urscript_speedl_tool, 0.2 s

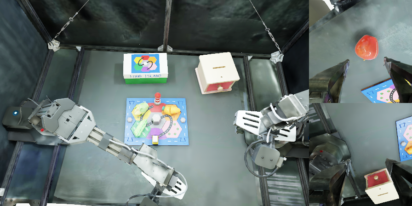R 296 609 174, 0 100 0, -95 0 30, 59. L 46 805 51, 2 100 -1, -85 2 52, 58. Camera 890, 1 91 41, 100 -1 0

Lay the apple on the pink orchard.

speedl(in_tool([0.000, 0.000, 0.000, 0.00, 0.00, 0.00]), a=5) # right
rq_move(0) # right
speedl(in_tool([0.000, 0.003, 0.057, -0.05, -0.02, 0.04]), a=5) # left
rq_move(1) # left
